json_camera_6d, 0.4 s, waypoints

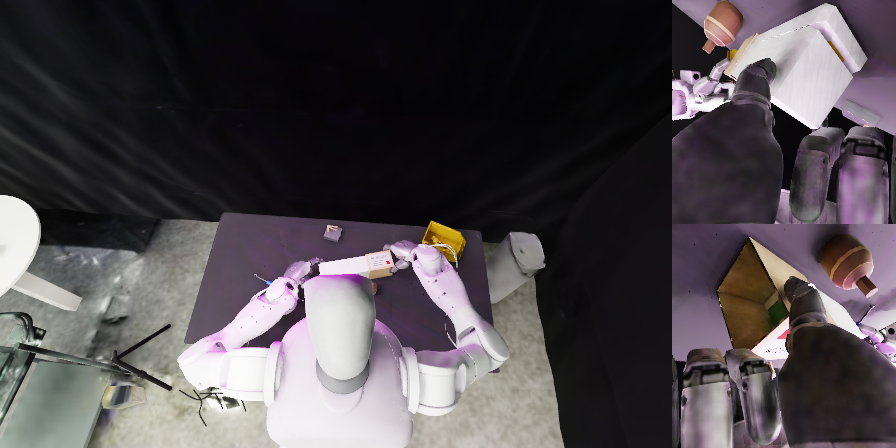R 221 154 1388, -24 52 82, 17 85 -49, 69, tips -53 -58 200, -53 -144 201, -25 -78 97, -4 -80 91, 14 -84 82. L -54 200 1374, 70 24 67, -18 -85 49, 63, tips -50 68 196, -52 147 196, -22 83 95, -3 85 90, 15 90 78. Camera 1357, -1 -50 -87
{"right": {"position": [0.221, 0.154, 1.388], "rotation": [0.956, -0.019, 0.294, 0.168, 0.854, -0.493], "gripper": 0.069, "thumb": [-0.053, -0.058, 0.200], "index": [-0.053, -0.144, 0.201], "middle": [-0.025, -0.078, 0.097], "ring": [-0.004, -0.080, 0.091], "little": [0.014, -0.084, 0.082]}, "left": {"position": [-0.054, 0.200, 1.374], "rotation": [-0.692, 0.461, 0.556, -0.176, -0.855, 0.489], "gripper": 0.063, "thumb": [-0.050, 0.068, 0.196], "index": [-0.052, 0.147, 0.196], "middle": [-0.022, 0.083, 0.095], "ring": [-0.003, 0.085, 0.090], "little": [0.015, 0.090, 0.078]}}

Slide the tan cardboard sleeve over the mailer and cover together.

{"right": {"position": [0.151, 0.166, 1.383], "rotation": [0.954, -0.018, 0.299, 0.171, 0.851, -0.496], "gripper": 0.055, "thumb": [-0.053, -0.058, 0.200], "index": [-0.053, -0.144, 0.200], "middle": [-0.025, -0.078, 0.097], "ring": [-0.004, -0.080, 0.091], "little": [0.014, -0.085, 0.082]}, "left": {"position": [-0.054, 0.200, 1.373], "rotation": [-0.691, 0.461, 0.557, -0.176, -0.855, 0.489], "gripper": 0.048, "thumb": [-0.050, 0.068, 0.196], "index": [-0.052, 0.146, 0.196], "middle": [-0.022, 0.083, 0.095], "ring": [-0.003, 0.085, 0.090], "little": [0.015, 0.090, 0.078]}}
